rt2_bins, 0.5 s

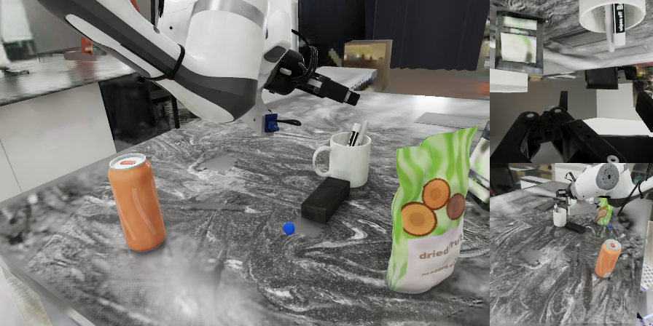R 608 -83 198, 78 -45 -44, 50 86 1, 70. Camera 28 -363 365, 66 62 -43, 65 -75 -8

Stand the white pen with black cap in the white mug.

0 129 128 127 128 129 128 0
